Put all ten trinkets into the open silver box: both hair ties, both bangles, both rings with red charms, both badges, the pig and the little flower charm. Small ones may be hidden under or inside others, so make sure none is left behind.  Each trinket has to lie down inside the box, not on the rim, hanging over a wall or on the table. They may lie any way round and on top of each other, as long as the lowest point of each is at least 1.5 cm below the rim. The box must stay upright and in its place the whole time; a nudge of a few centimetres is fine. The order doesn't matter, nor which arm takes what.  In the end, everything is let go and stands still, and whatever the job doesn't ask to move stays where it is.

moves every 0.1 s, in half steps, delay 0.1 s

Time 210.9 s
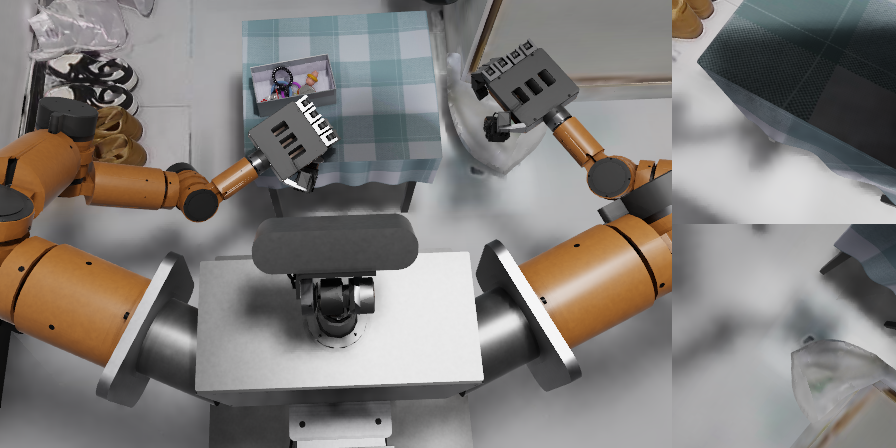C571 R580788420492599508495507400052e685740343 L486815406505599516530483594029e370753368

L511492513490500503495
L509490511502500500495
L507486512512500495495
L505496508502500500495
L502504504488500505495
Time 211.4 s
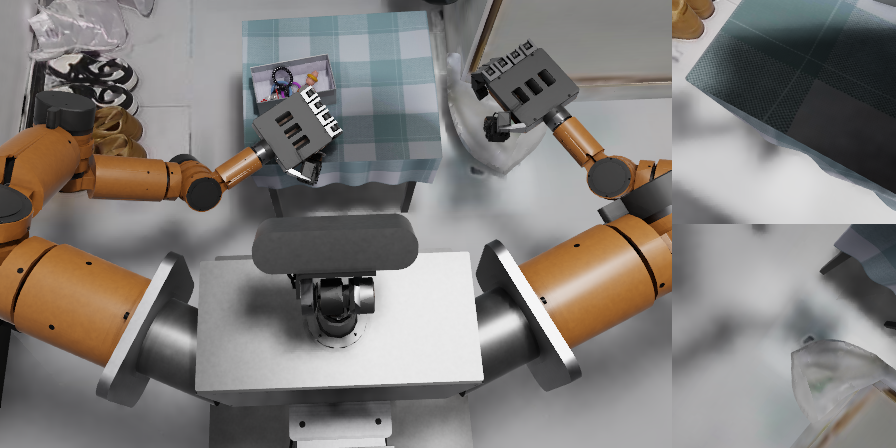C571 R580788420492599508495507400052e685740343 L488813409504599514531486594017e371751369

L502500502492500503500
hold
hold
hold
L500490504
L501480508
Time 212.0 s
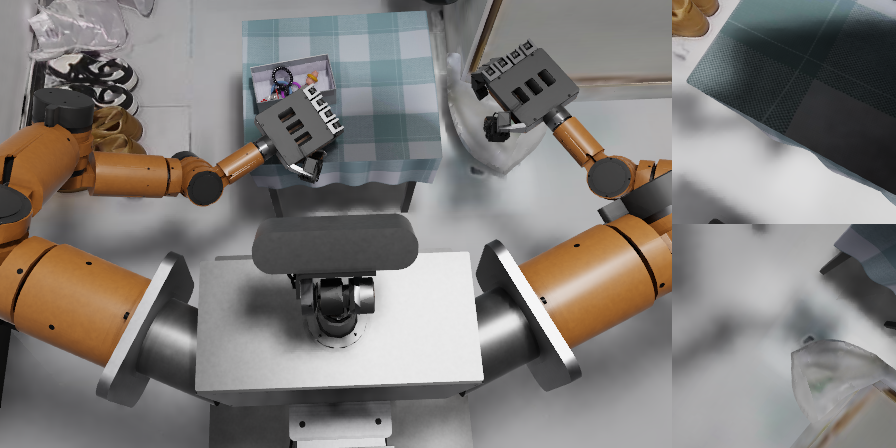C571 R580788420492599508495507400052e685740343 L488813409503600510531490595013e371750370

L499474510
L499474510
L499474512
L501480508
L501480508
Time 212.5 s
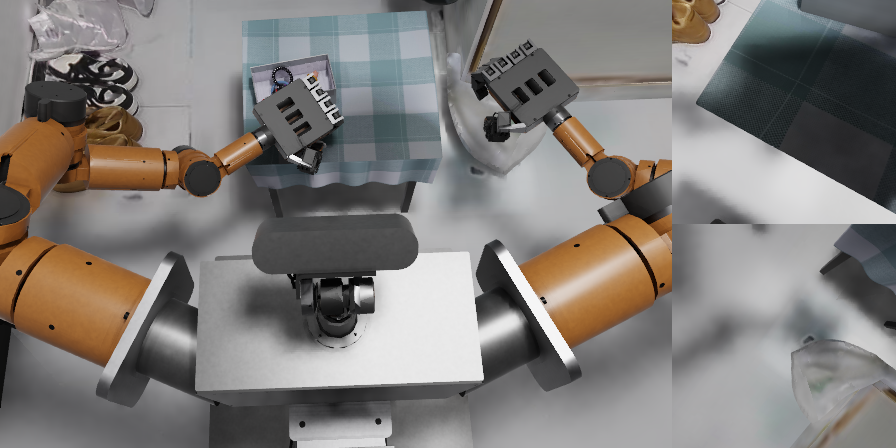C571 R580788420492599508495507400052e685740343 L488807412503600510531490595013e369748372

L499478508
L498486506
L500496502
hold
hold
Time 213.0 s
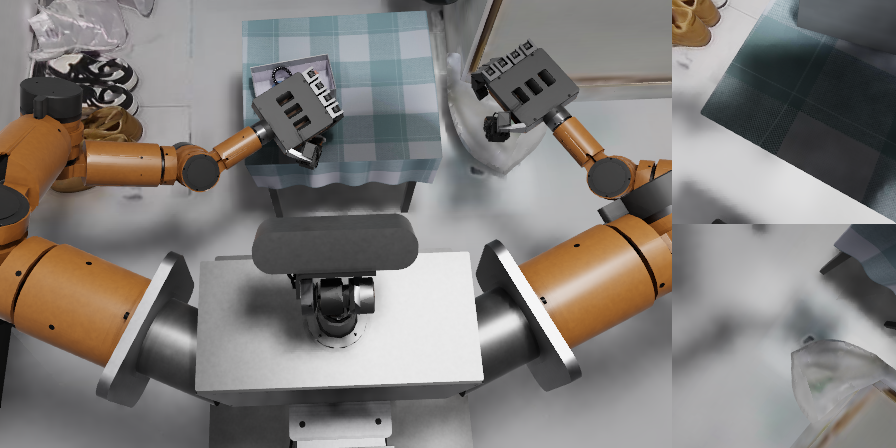C571 R580788420492599508495507400052e685740343 L488804413503599510531490595013e370747373

L507490514502496496500e506504498
L521462547503484490500e526510494
L532430584505468482500e549518487
L530412610504454476500e569522479
L508414622500444474500e584524472
L482436616490438477500e592520466
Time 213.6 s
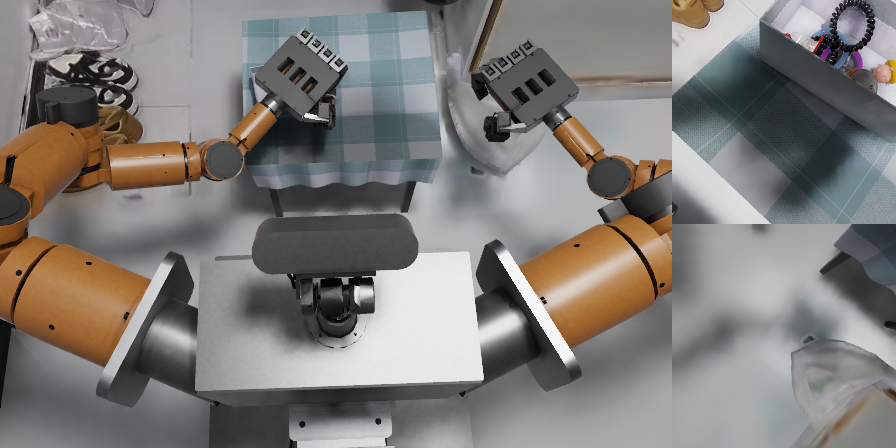C571 R580788420492599508495507400052e685740343 L493788434514598516500484599013e381750369

L454474595479434481500e595514459
L438512562471434488500e593508456
L436544524466442494500e585502456
L443560494464454496500e570498461
L456560477468466498500e552496468
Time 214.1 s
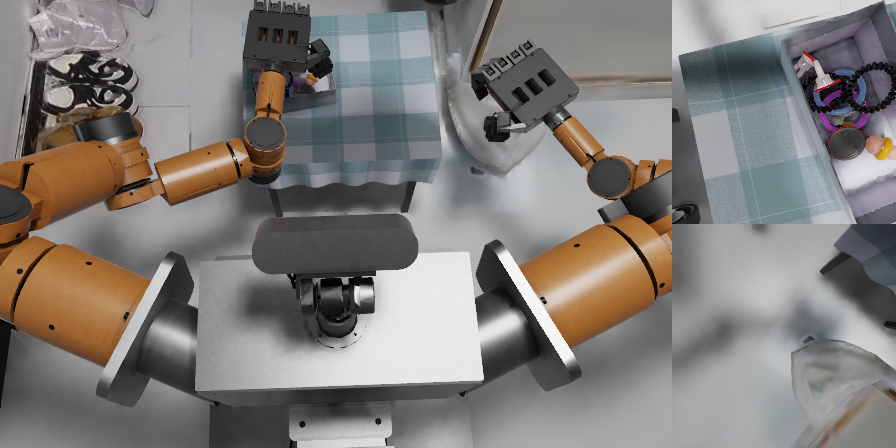C571 R580788420492599508495507400052e685740343 L478788452517598503444507583013e404753359

L477540480480480499500e531496482
L493514490492494501500e512498493
hold
hold
hold
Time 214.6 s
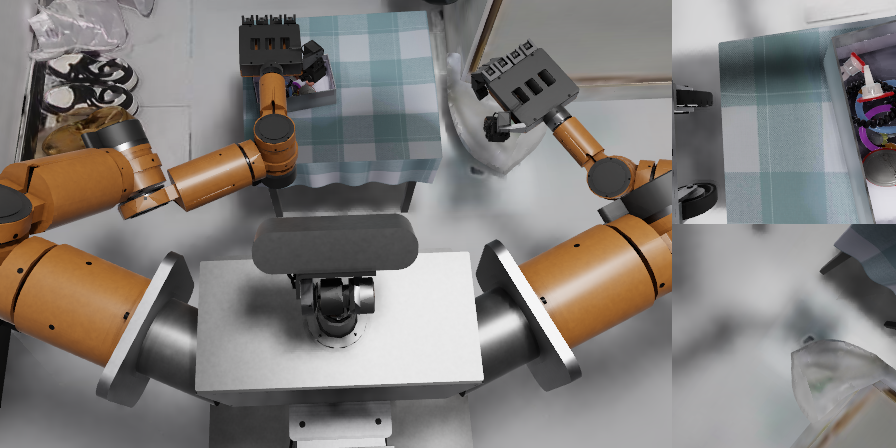C571 R580788420492599508495507400052e685740343 L474795449518598493435517574013e410753355

hold
L500512500
L500524500
L500524500
L500524500
L500526500
L500526498
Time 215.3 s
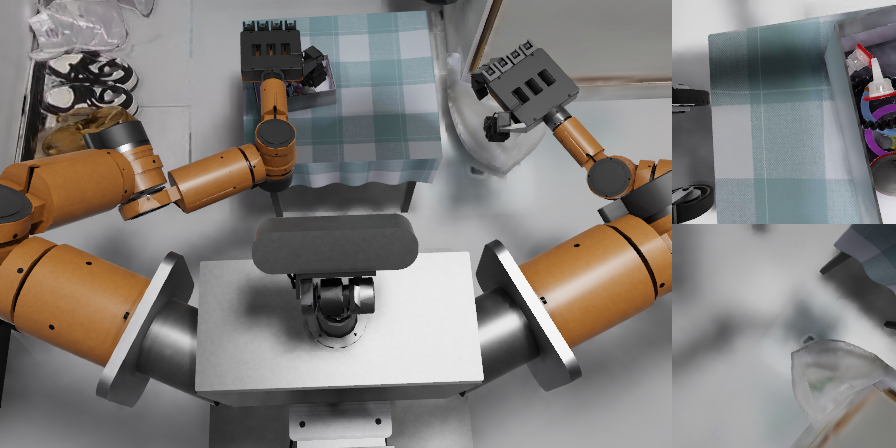C571 R580788420492599508495507400052e685740343 L474801449518598493435517574013e410753355

L500522498
L500518500
L500508500500500500512
L500502500500500500512
Le499494508
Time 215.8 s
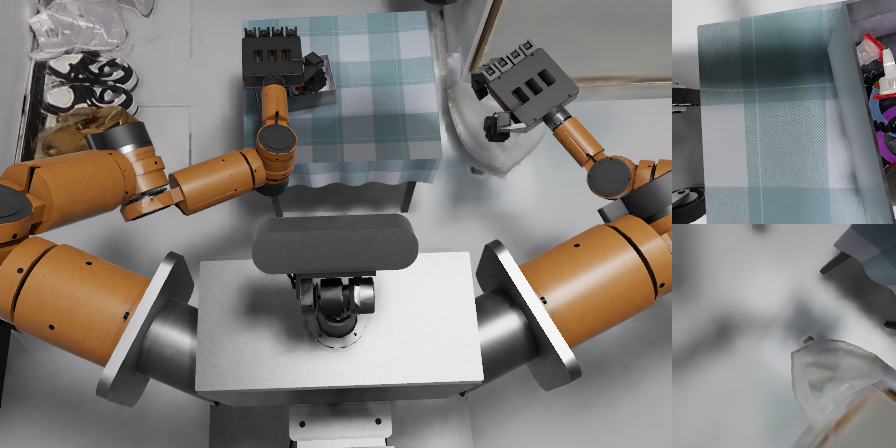C571 R580788420492599508495507400052e685740343 L474805449518598493435517574023e411753354

hold
hold
hold
hold
hold
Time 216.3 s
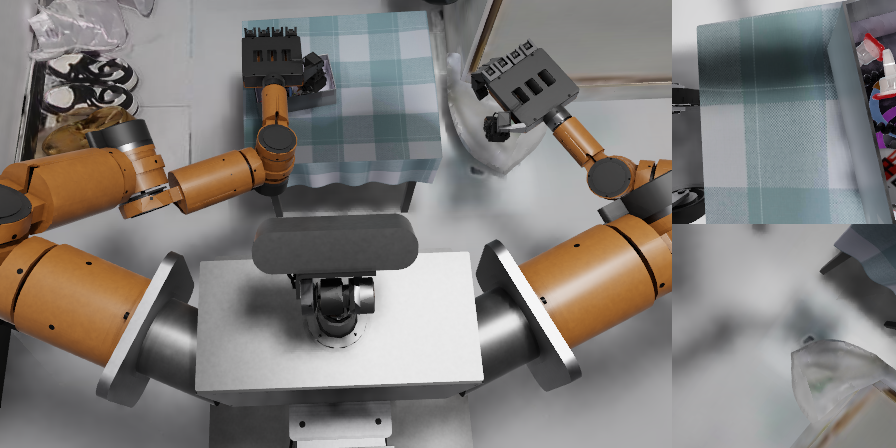C571 R580788420492599508495507400052e685740343 L474805449518598493435517574025e411752355

hold
L500488500
L500476500
L500478500
L500480500
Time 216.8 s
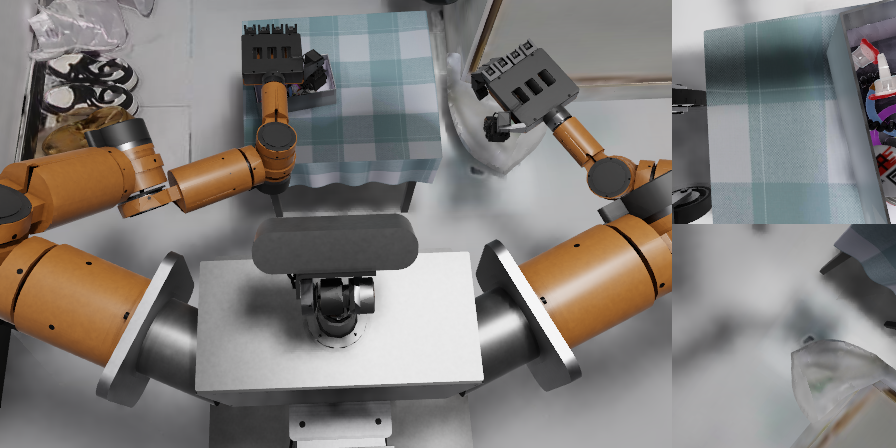C571 R580788420492599508495507400052e685740343 L474802449518598493435517574025e410752356

L500476500
L500472500
L500472500
L500476500
L500476502500500500536e495488514
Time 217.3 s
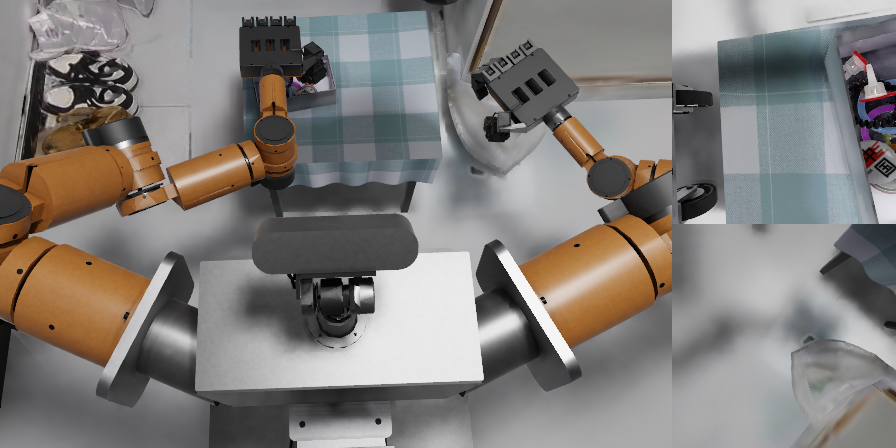C571 R580788420492599508495507400052e685740343 L474795449518598493435517574025e409752357

L502472502500500500536e495486516
L502476502502500500512
L500492500
hold
hold
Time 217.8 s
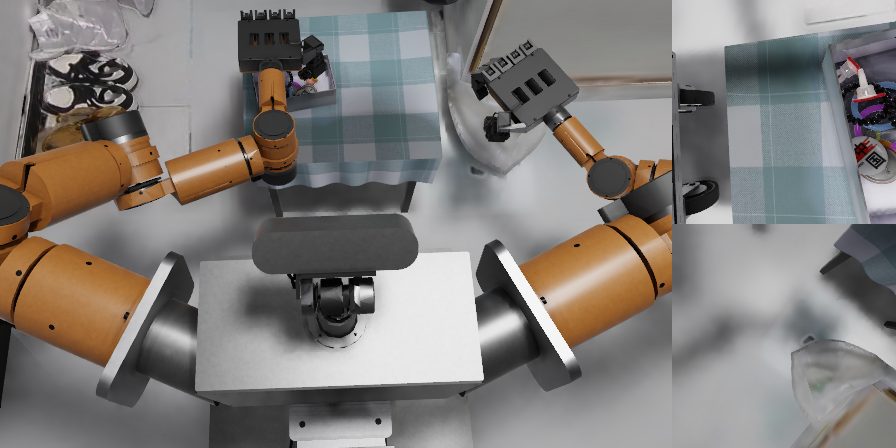C571 R580788420492599508495507400052e685740343 L474791449518598493434517574061e408750359

hold
L498494504502502500500e494500504
L491476515510504499500e477502514
L482454525522508500500e454502527
L476440528530514504500e430500537
L471438518532520506500e413496542
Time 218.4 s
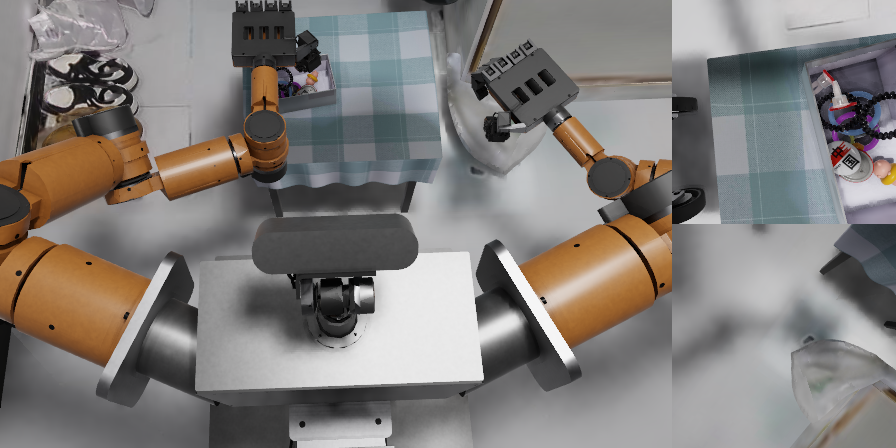C571 R580788420492599508495507400052e685740343 L471784452518598504438508578061e400750363

L466446498532524506500e395490545
L458464477529528508500e381480544
L449490453523532510500e372468539
L435514432515534513500e368458529
L422534415505534516500e371450519
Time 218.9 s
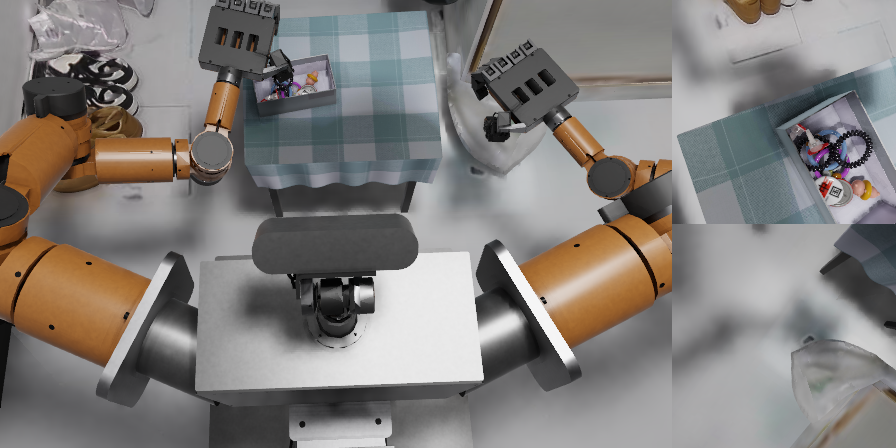C571 R580788420492599508495507400052e685740343 L461774446516596524461483591060e371745373

L409544406495528516500e378442510
L401548405489522515500e392440501
L405544408485518511500e407442494
L414536420485512509500e425450491
L434526438486506507500e447462490
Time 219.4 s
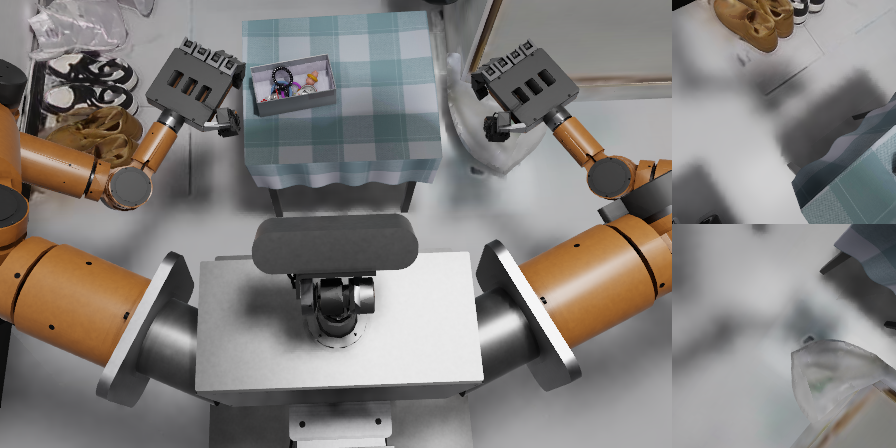C571 R580788420492599508495507400052e685740343 L437785421510599514485488598060e343731375

L459514465492502505500e470478494
L485504487e488490497
hold
hold
hold
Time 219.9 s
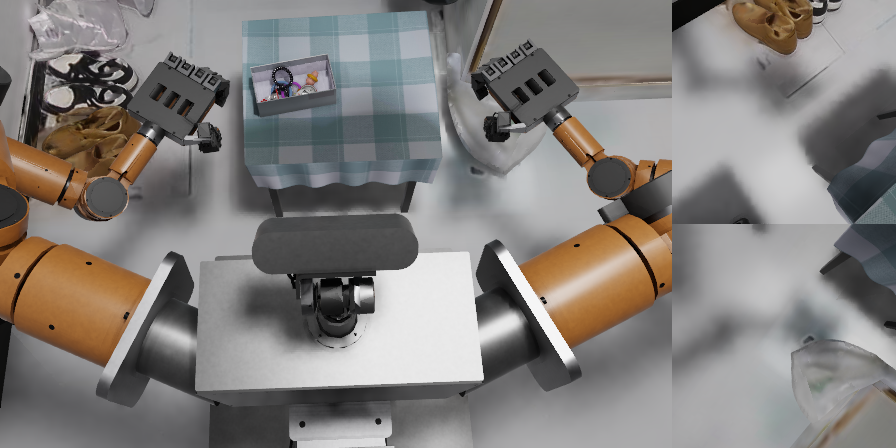C571 R580788420492599508495507400052e685740343 L430788415507599509487492599060e336727374

hold
hold
hold
hold
hold
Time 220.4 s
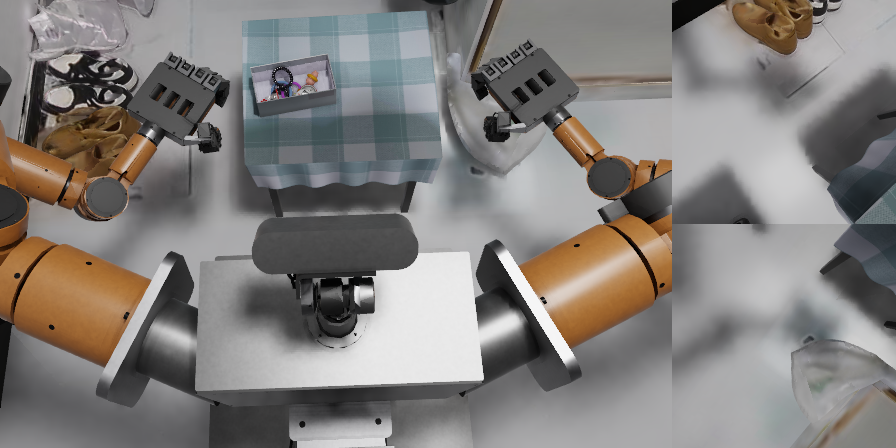C571 R580788420492599508495507400052e685740343 L430788414507599509487492599060e336727374

hold
hold
hold
hold
hold
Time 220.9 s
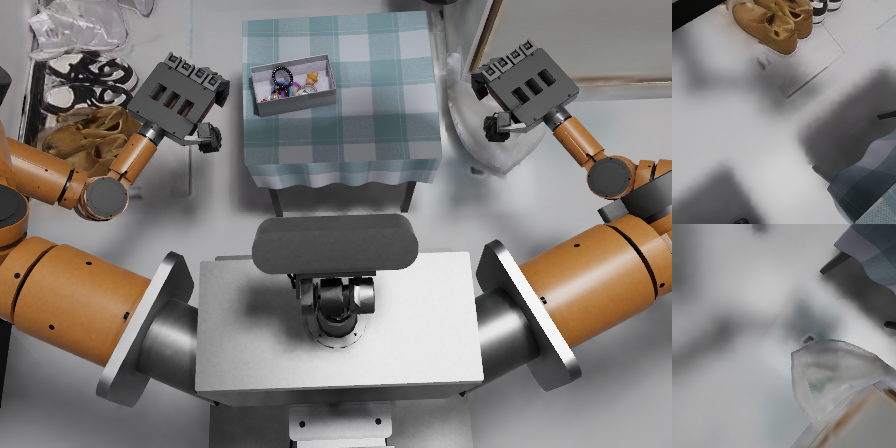C571 R580788420492599508495507400052e685740343 L430788414507599509487492599060e336727374

done
